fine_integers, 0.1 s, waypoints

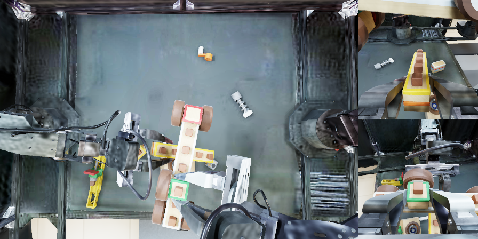R -104 -1 371, 14 85 -51, 99 -17 0, 30. L -54 37 243, -12 -89 -45, -99 10 5, 31. Camera -1 1 700, 4 2 -100, 1 -100 -2
-10430,-73,37092,-17450,-14664,-9949,3048,-5442,3669,24334,14623,-15730,8439,3063

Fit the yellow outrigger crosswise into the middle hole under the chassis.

-10322,-154,37507,-17396,-14567,-9992,0,-1043,2919,18215,15657,-14381,9184,0
